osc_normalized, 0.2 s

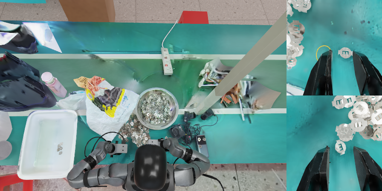R 145 -30 22, -2 50 -87, 100 1 -2, 30. L 116 163 25, 2 -44 -90, -100 -2 -1, 27. Camera 26 46 1149, 37 0 -93, 4 -100 2

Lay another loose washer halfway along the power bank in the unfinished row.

[-0.003, 0.001, -0.045, 0.000, 0.000, 0.000, 0.27, 0.004, -0.003, -0.044, 0.009, 0.006, -0.003, 0.35]
